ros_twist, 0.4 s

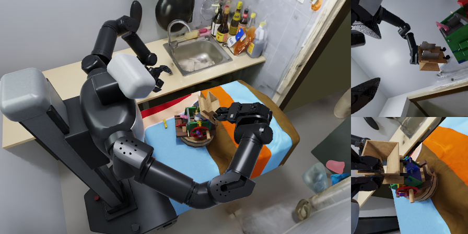R 444 -78 303, -27 64 -72, -66 -67 -34, 3. L 302 184 338, 32 -87 38, 75 47 45, 92. Camera 32 -555 1146, 23 53 -82, 92 -40 0

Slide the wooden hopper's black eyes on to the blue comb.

right_twist: {linear: {x: 0.004, y: 0.008, z: -0.046}, angular: {x: 0.01, y: 0.00, z: 0.01}}
right_gripper: {position: 0.000}
left_twist: {linear: {x: 0.000, y: 0.000, z: 0.000}, angular: {x: 0.00, y: 0.00, z: 0.00}}
left_gripper: {position: 0.092}
